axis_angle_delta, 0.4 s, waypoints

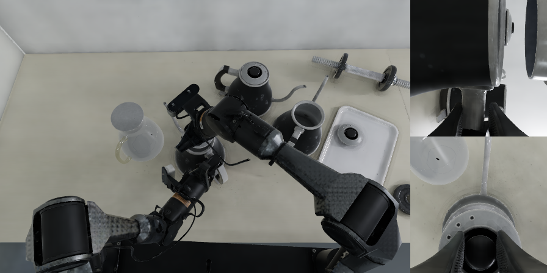R 301 51 225, 29 31 -90, 73 -68 0, 29. L 239 5 153, 81 -53 -25, 17 -20 97, 23. Camera 4 -2 869, 40 4 -92, 3 -100 -3

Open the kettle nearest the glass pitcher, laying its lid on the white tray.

right position: 0.1 -0.4 1.4; rotation: 0.78 -0.62 0.03 2.3; gripper: 0.0
left position: -0.1 0.0 0.0; rotation: 0.49 0.83 0.27 0.6; gripper: 0.0
